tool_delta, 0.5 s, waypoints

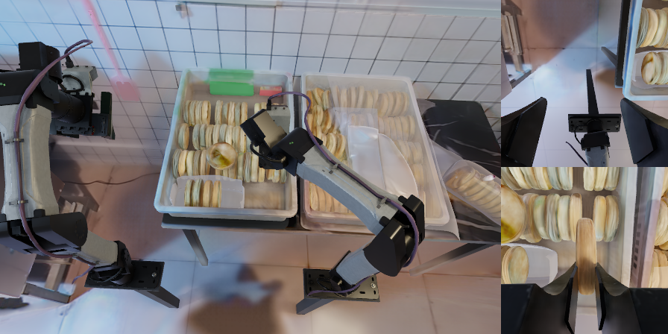R 69 708 444, 2 75 66, 100 -1 -2, 17. L -377 607 449, 3 88 47, 100 -1 -5, 87. Camera 922, 1 86 51, 100 -2 0

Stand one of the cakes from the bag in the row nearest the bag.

R538501548499499500498 L500500500
